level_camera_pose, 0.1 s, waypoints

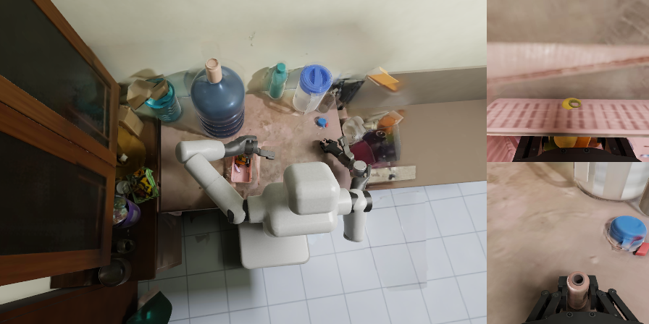R 464 1367 537, -50 42 76, 83 -2 56, 21. L 31 1391 430, 0 100 5, -7 4 -100, 43. Camera 1419, 0 96 29, 100 0 0
R616842384450542576583498556021 L508848357500600505493504400043

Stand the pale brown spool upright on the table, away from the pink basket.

R616843385449541576583500556035 L508849358500600505493505400013
